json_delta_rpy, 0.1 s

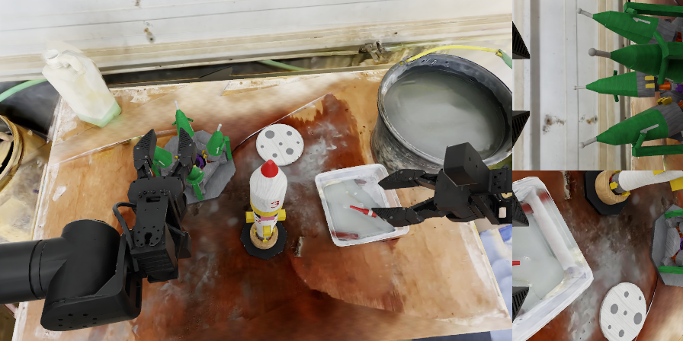R 381 -277 125, 28 57 -77, 90 -43 1, 55. L 494 135 227, 97 0 -25, 0 100 0, 48. Camera 155 -5 761, 44 -3 -90, -7 -100 0

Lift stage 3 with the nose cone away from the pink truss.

{"right": {"position": {"x": -0.4, "y": 3.8, "z": 4.8}, "rotation": {"roll": 0.1, "pitch": -0.3, "yaw": -0.2}, "grip": 0.75}, "left": {"position": {"x": -1.5, "y": 4.0, "z": 0.9}, "grip": 0.45}}
